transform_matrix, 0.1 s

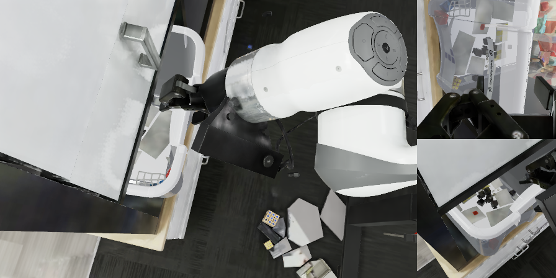R 765 18 259, 61 1 -79, 79 0 61, 62. Camera 679 207 811, 5 -26 -96, -98 -19 0
matrix: -0.009 0.792 0.610 0.765 1.000 0.004 0.010 0.018 0.005 0.610 -0.792 0.259; gripper: 0.062

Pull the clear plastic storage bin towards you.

matrix: -0.011 0.792 0.611 0.764 1.000 0.006 0.009 0.022 0.004 0.611 -0.792 0.260; gripper: 0.061
